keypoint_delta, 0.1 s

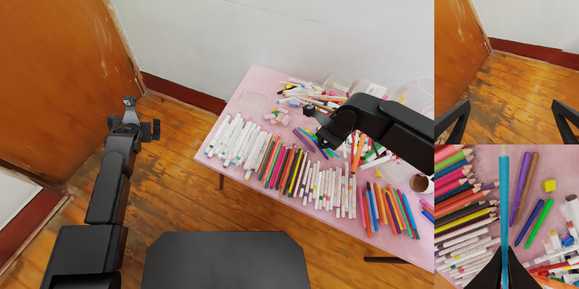R 327 525 301, 1 100 0, 74 -1 67, 6. L -255 509 385, -10 52 85, 99 16 2, 99. Base. Camera 594, 0 87 50, 100 0 0

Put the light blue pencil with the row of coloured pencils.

R492497496502501506499501493 B500500500
